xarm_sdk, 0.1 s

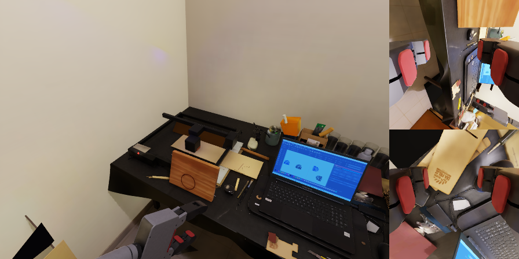R 468 -816 67, 0 -3 -100, -41 91 -3, 106. L 529 1 101, 61 -55 -57, 43 -38 82, 106. Base. Camera 130 1 802, 83 0 -56, 0 -100 -1
right.set_servo_cartesian([468.0, -816.4, 66.8, -178.4, -0.4, -155.6])
right.set_gripper_position(850)
left.set_servo_cartesian([529.3, 1.4, 100.9, 125.0, 0.1, 48.0])
left.set_gripper_position(850)
base.move(0.0, 0.0, 0.0)

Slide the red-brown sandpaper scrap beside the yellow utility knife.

right.set_servo_cartesian([466.7, -805.9, 67.8, -178.4, -0.6, -157.1])
left.set_servo_cartesian([529.3, 1.3, 100.9, 125.1, -0.1, 48.0])
